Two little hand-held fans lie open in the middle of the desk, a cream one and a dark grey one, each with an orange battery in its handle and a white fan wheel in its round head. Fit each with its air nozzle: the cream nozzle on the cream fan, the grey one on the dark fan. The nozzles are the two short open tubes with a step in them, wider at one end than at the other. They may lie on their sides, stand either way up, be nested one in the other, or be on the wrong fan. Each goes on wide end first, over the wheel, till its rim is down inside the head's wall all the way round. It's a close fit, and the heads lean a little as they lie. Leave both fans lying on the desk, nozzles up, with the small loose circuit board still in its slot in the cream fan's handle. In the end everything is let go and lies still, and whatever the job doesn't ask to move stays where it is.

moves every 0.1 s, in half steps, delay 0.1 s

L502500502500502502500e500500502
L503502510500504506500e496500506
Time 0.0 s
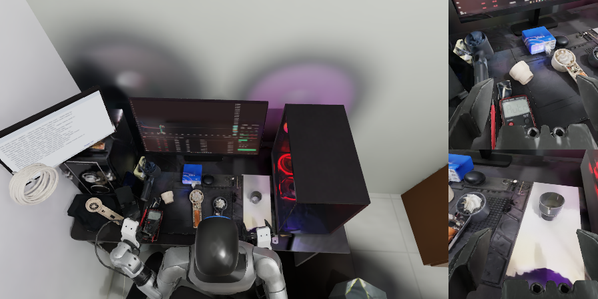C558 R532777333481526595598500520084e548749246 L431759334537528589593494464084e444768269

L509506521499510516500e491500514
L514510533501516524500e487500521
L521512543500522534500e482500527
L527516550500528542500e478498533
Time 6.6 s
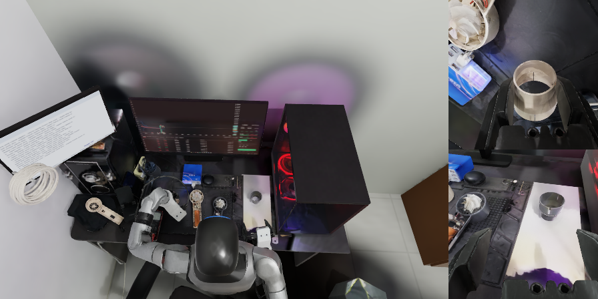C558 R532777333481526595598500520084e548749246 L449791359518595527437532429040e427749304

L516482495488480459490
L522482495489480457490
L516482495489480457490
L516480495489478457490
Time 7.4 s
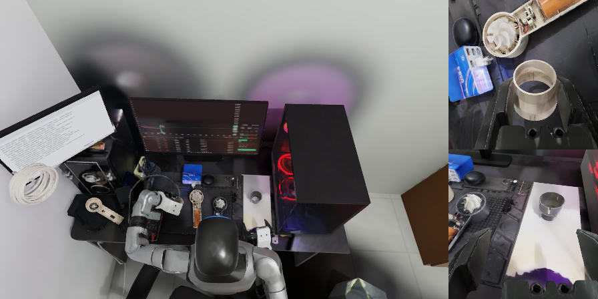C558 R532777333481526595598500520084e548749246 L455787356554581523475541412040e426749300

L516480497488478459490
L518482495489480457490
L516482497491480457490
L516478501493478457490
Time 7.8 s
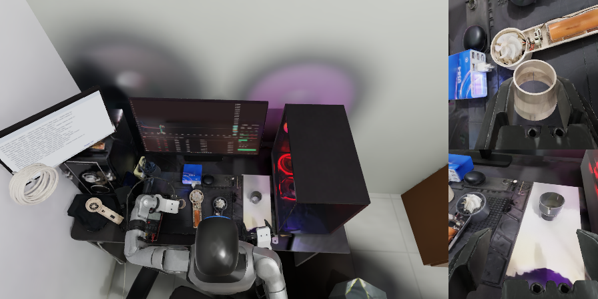C558 R532777333481526595598500520084e548749246 L458785354569568524495537407040e425751298

L514480501493478457490
L514480499491478457490
L514480501492478459490
L510482501492480463490
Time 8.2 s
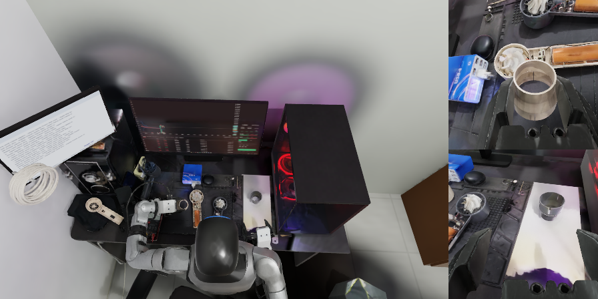C558 R532777333481526595598500520084e548749246 L461784353580552530516529406040e426754294

L510482501496486472490
L508482502495488476490
L508484500495488476490
L508484498496488474490
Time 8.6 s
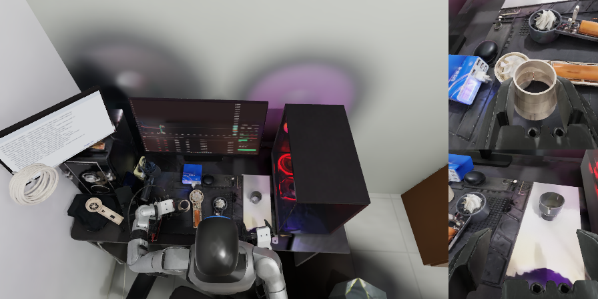C558 R532777333481526595598500520084e548749246 L463783352585541535528521406040e427756291

L508486498497488476490
L506486500497490478490
L504488502499494486490
L500490504500496492490
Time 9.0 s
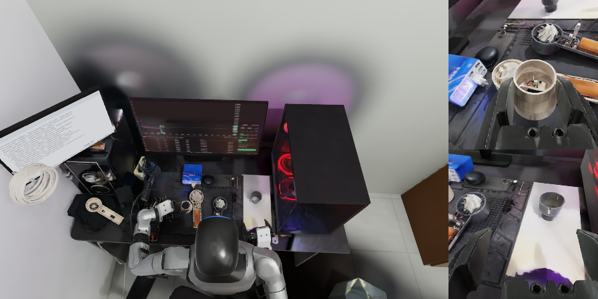C558 R532777333481526595598500520084e548749246 L464782352587531539536514408040e428758289

L498492502
L498492502
L500492502
L500492502
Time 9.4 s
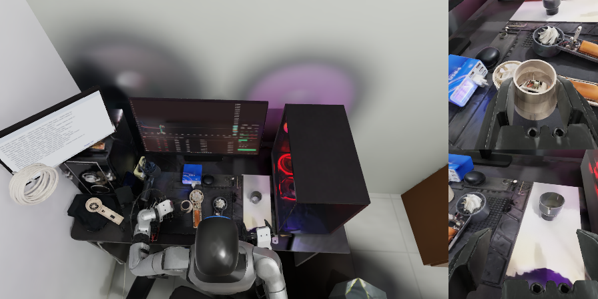C558 R532777333481526595598500520084e548749246 L464781352587530540537513408040e428758289

L500494502
hold
hold
hold
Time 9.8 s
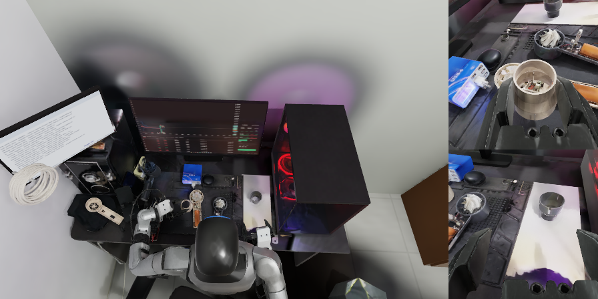C558 R532777333481526595598500520084e548749246 L465781352587529540538513408040e429758289

hold
L508500508
L515502519
L530504538
L539508548
L539512548
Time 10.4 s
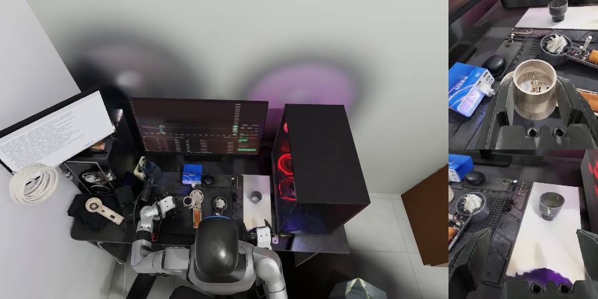C558 R532777333481526595598500520084e548749246 L468779357587527541538515409040e430759293

L536516542496500504490
L523516525496500506490
L515516517
L511518513
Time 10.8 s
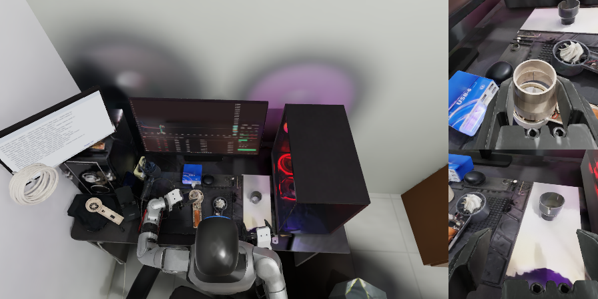C558 R532777333481526595598500520084e548749246 L473781364587528541539514409040e433760299

L509520513
L508522508
L506524504
L506522502
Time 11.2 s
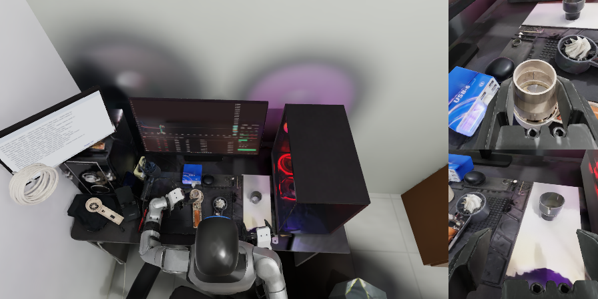C558 R532777333481526595598500520084e548749246 L473784366586529542540513409040e435761301

L506516502
L506512502
L506514500
L506516500
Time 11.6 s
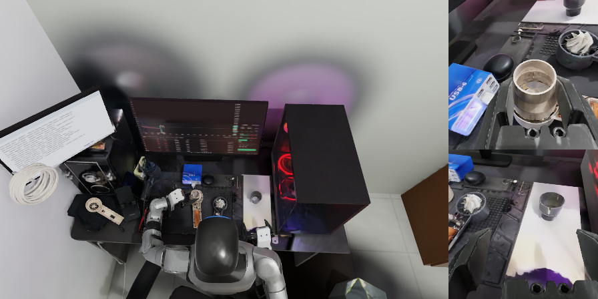C558 R532777333481526595598500520084e548749246 L473786366586529542540514409040e436762303

L506514500
L506510500
L508510500
L508508500
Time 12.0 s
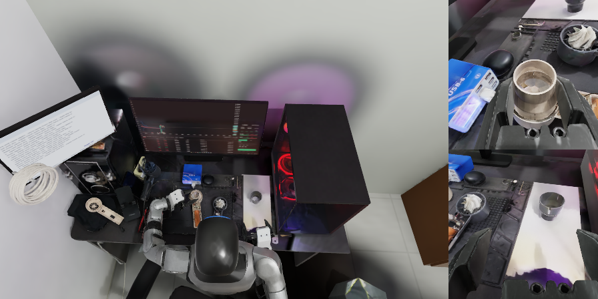C558 R532777333481526595598500520084e548749246 L473788367586529542540513409040e437762303

L508504500
L508502498
L510500499
L510500499
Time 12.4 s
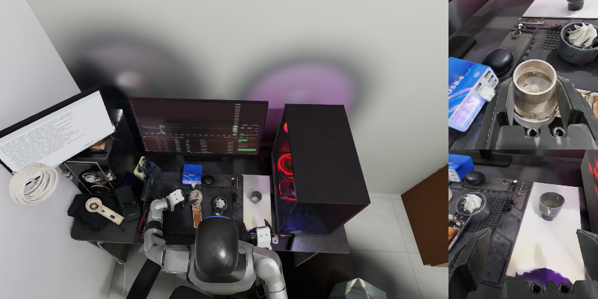C558 R532777333481526595598500520084e548749246 L473789367586529542540513409040e438763304

L510500499
L508500498
L504500500
hold
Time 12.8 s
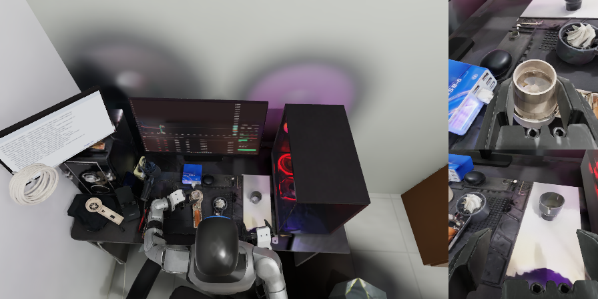C558 R532777333481526595598500520084e548749246 L474789367586530541539514409040e438763304

hold
hold
hold
R502502504e502504504
R503508514500506504500e507514512
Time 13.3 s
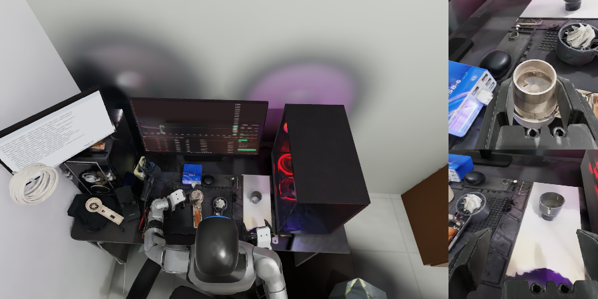C558 R532776333481526595598500520084e548749247 L474789367586530541538514409040e438763304

R508518529500510506500e514528527
R510530541497516510500e522538541
R511540551495518510500e527544556
R513546559494520508500e528546568
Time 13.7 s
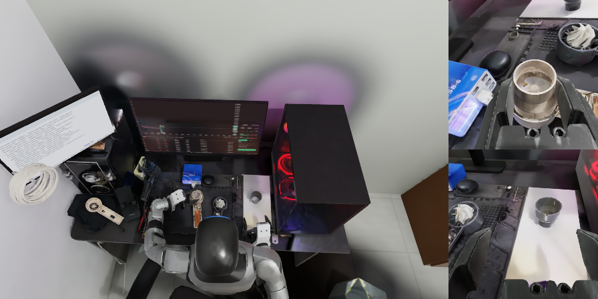C558 R533778340486523596599504514084e551754252 L474789367586530541538514409040e438763304

R512548563490522503500e528544576
R514548563488522499500e525538582
R514544561488520493500e521528581
R519538555488520491500e517520577
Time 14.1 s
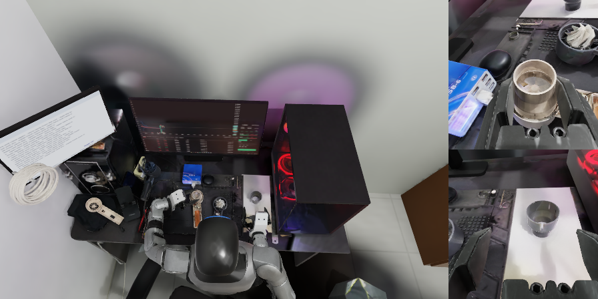C558 R534784352497525597600506502084e555762266 L474789367586530541538514409040e438763304

R519528547489518489500e514512569
R518518537491514489500e511506555
R515512525495510490500e506502536
R511506513498506494500e503500518
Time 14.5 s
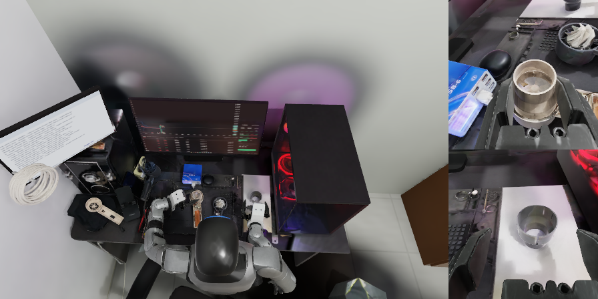C558 R536789360507530595600501493084e558765278 L474789367586530541538514409040e438763304

R508502506
R506496504
R506494506
R506492506
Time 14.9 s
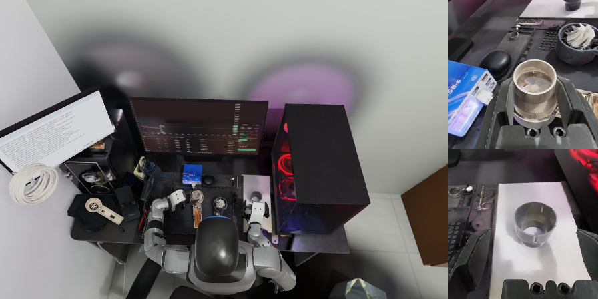C558 R537790361509532594600499491084e558765279 L474789367586530541538514409040e438763304

R506492506
R506494506
R504496504
R504498502
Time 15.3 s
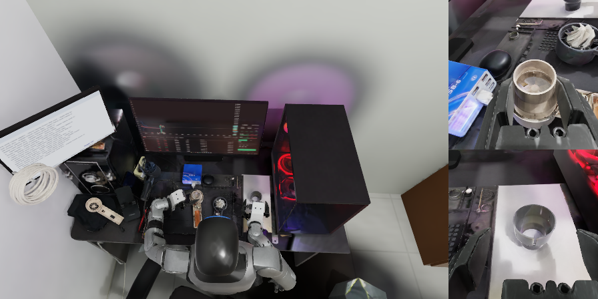C558 R537789361509531595600499491084e558765279 L474789367586530541538514409040e438763304

hold
hold
hold
hold
R502506508 L500500500500500500528
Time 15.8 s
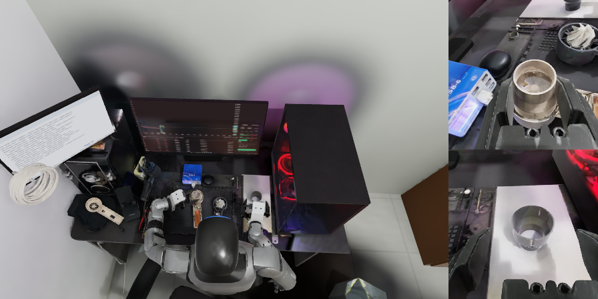C558 R537789361509531595600499491084e558765280 L474789367586530541538514409040e438763304

R503510514 L500500500500500500528
R506522526500500498500 L500500500500500500523
R506530534 L500500500500500500505
R506534534502500498500
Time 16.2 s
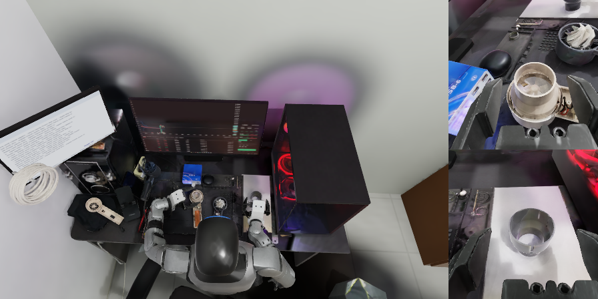C558 R538791365510530595600498491084e557766282 L474789367586530541538514409066e438763304

R506532530
R505522520 L496494496
R503514512 L492488494
R500506506500500498460 L487474489
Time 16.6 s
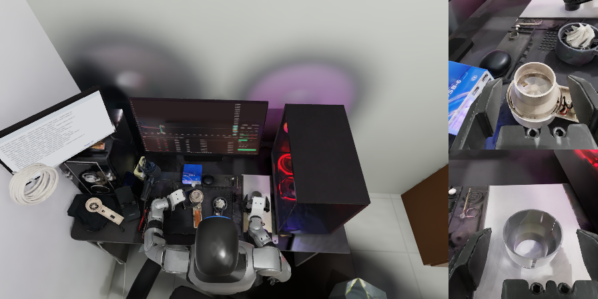C558 R539797369510530595599497490084e555767286 L474789366586530540538514408066e437762304

R498500504500500498460 L481466485498498496500
R498498502502500500460 L485460481497498490500
R496498502500498500460 L491456481495496486500
R496498502500498500460 L503458484491494479505
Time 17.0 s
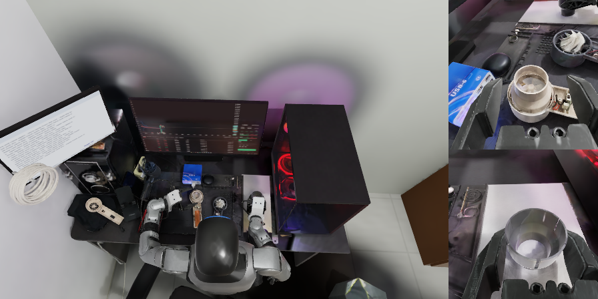C558 R540797370510529595599497490051e555767287 L471784363587529540538512408066e434761300

R496500502500500500460 L511462485489494475505
L517466487488492471505
L517468487488490471500
R500486500 L519470487486490471500
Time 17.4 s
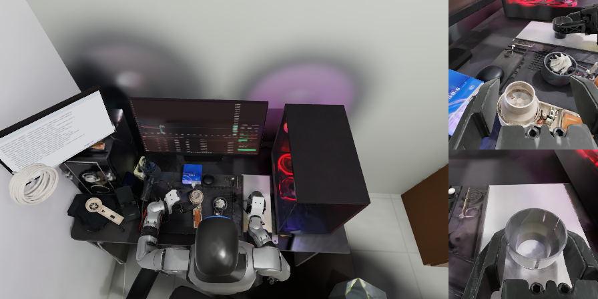C558 R539797370510529595599497490051e554767287 L474778361589519541542500409072e433761296

R498474500 L521472485486492471500
R490460497501496512490 L521474487486492471506
R486458493501494520490 L521476487486492471506
R479464489502492532490 L521476487486492471506
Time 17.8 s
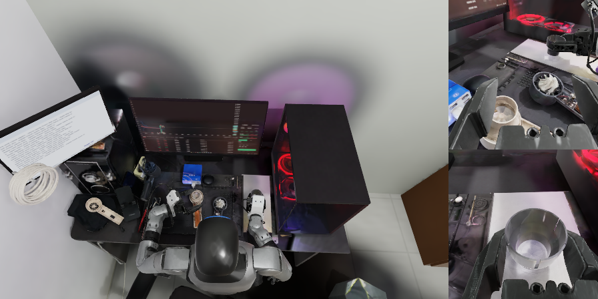C558 R538792370508529595600500492051e556767286 L478774358589508545545485412076e433763291

R473472488502490540490 L521478487486492471500
R471478486501490544490 L521478487486492471500
R471476488503488546490 L521480487486492471500
R473476488503488546490 L521482489486492471500
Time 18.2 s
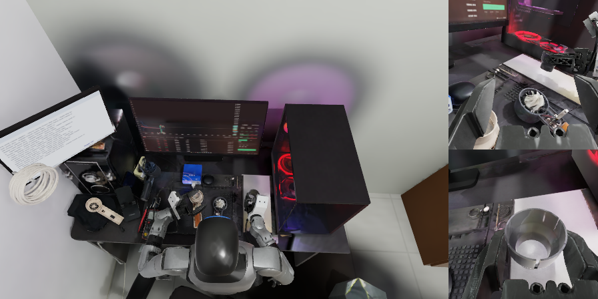C558 R533787368496529596598522498051e557766283 L482770356587496549546470416081e435765288

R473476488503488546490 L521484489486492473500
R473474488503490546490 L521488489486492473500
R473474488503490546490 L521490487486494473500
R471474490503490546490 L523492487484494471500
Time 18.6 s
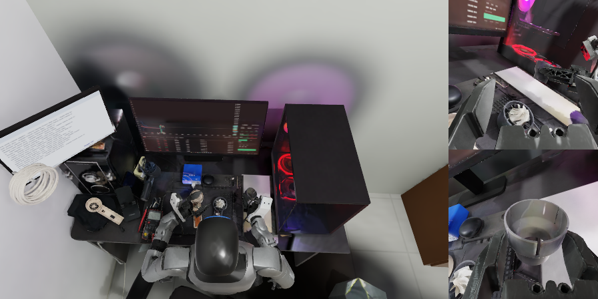C558 R528783366482524595588547505049e557766281 L485767355583486554544456422081e438767284

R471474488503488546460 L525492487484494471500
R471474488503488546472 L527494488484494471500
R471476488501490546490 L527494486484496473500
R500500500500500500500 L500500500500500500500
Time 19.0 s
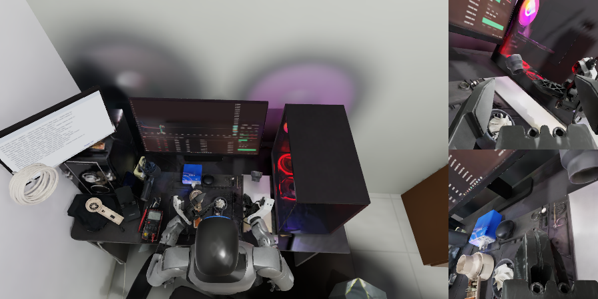C558 R522778364469516594572568512000e556766279 L489765354577477560539443428081e442770282

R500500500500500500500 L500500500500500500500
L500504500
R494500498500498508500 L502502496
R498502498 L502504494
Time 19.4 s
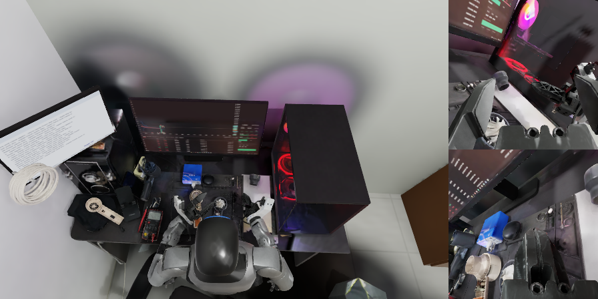C558 R522777364468515594571569514000e556766279 L489765355576475560538442428081e443770282

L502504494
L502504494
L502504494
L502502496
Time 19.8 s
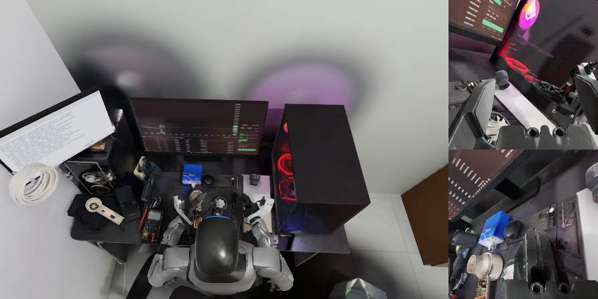C558 R522777364467514593570570514000e556766279 L489765355576476561538441429081e443770281

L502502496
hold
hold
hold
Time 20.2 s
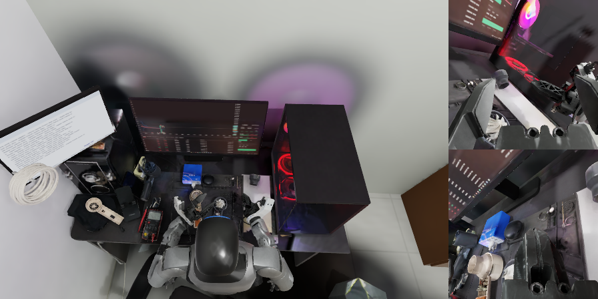C558 R522777364468514593570570513000e556766279 L489765354576476561538441429081e443770281

hold
R504510504494502494514
R506518508491504487509
R511536519483506477526
R517548525480506469521
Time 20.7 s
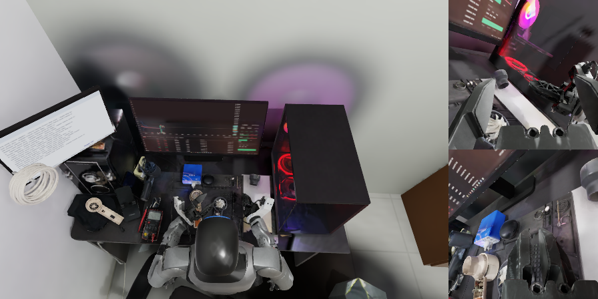C558 R522779365470519593572569509013e556766280 L490765354576476561538441429081e443770281

R520554529474508462533
R524554529472508458524
R524548531472508458534
R526544534472508458524
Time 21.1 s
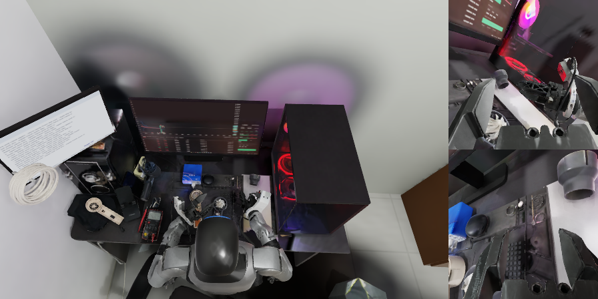C558 R525788370480538590585553497055e556766288 L490765354576476561538441429081e443770281

R528534536472510458522
R528528536472510458513
R528522538470510460507
R528518538470510462500
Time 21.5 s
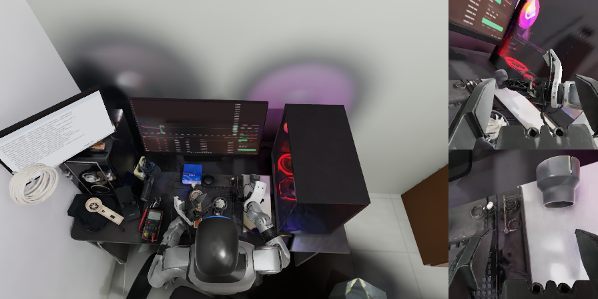C558 R529794377495554584595529486082e555765300 L490765354576476561538441429081e443770281

R528510540470510462500
R528504538472510464500
R521502525480508473500
R519500519483506479500
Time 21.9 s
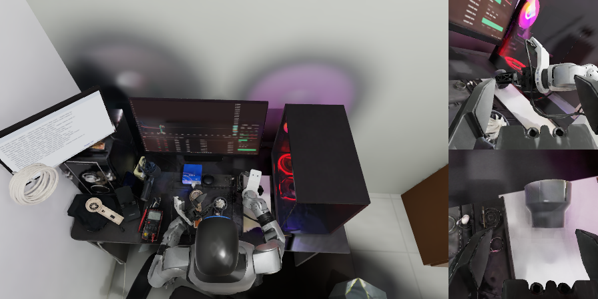C558 R533795384511566574598506479082e551760312 L490765354576476561538441429081e443770281

R517492521487504481500
R515486525489504481500
R511488521491504483500
R511490517493504486500
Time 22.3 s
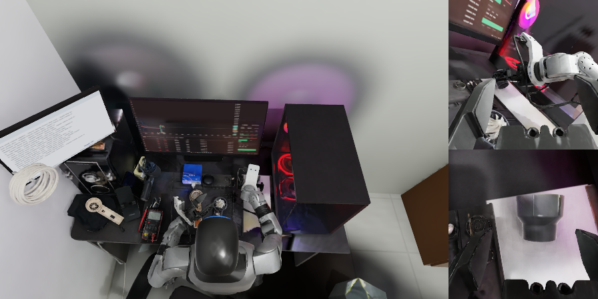C558 R535796387520571568597494477082e548757318 L490765354576476561538441429081e443770281

R511488517495504488500
R511486521495504488500
R511484521495502486500
R509486517497502490500
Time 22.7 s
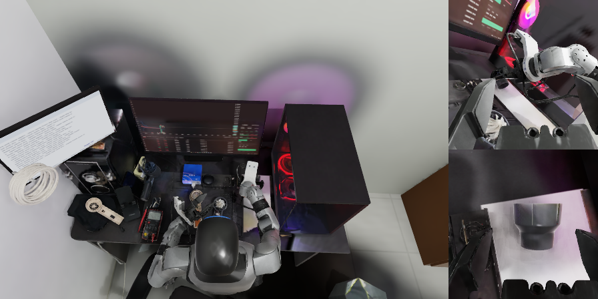C558 R536796389526573563596487476082e545754322 L490765354576476561538441429081e443770281

R505488510500500494500
R502486508
R501482510
R501484510
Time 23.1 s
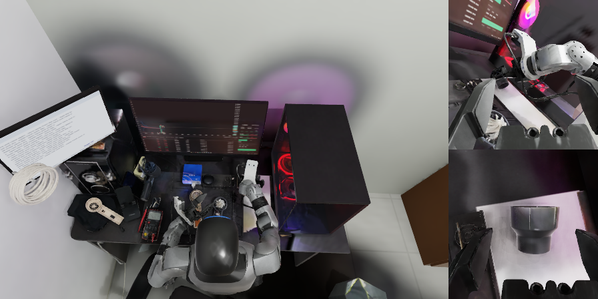C558 R537796389528574562596484475082e544752324 L490765354576476561538441429081e443770281

R503486510
R504486508
R502490506
R502494504
